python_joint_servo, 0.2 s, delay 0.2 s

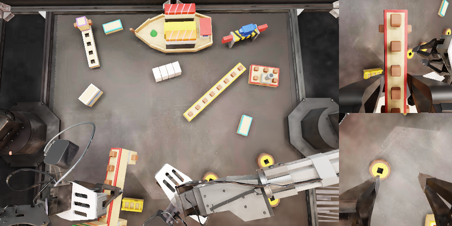R joints 18 21 -3 3 57 -29, -159 4 107, -14 22 -97, 71 70 6, 58. L joints -37 -17 29 26 59 -136, -139 152 204, 6 -51 -86, -1 -86 51, 31. Camera -29 15 697, 13 0 -99, -1 -100 0
right.servo_j([0.317, 0.367, -0.046, 0.054, 0.994, -0.512])
right.gripper.move(0.058)
left.servo_j([-0.644, -0.298, 0.509, 0.462, 1.031, -2.369])
left.gripper.move(0.031)

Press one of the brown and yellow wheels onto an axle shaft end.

right.servo_j([0.367, 0.430, -0.128, 0.011, 1.165, -0.535])
left.servo_j([-0.507, -0.386, 0.545, 0.451, 0.879, -2.252])
left.gripper.move(0.000)
